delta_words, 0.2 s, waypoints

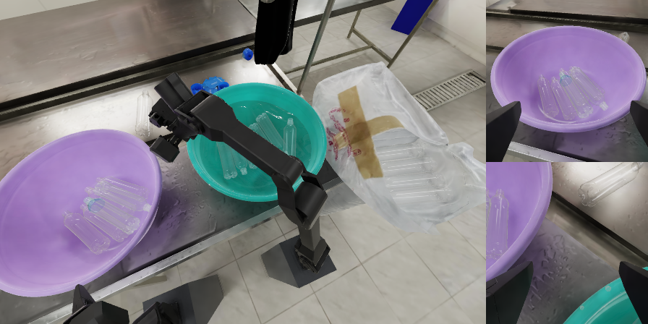R -208 463 345, -62 72 33, 44 -3 90, 69. L -276 342 -62, -57 44 69, 77 1 63, 86. Camera 716, 0 88 48, 100 0 0

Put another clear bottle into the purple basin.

R right 112 up 1 away 35 tipnear 1 cw 6 tipright 4 open 1 L right 0 tipaway 0
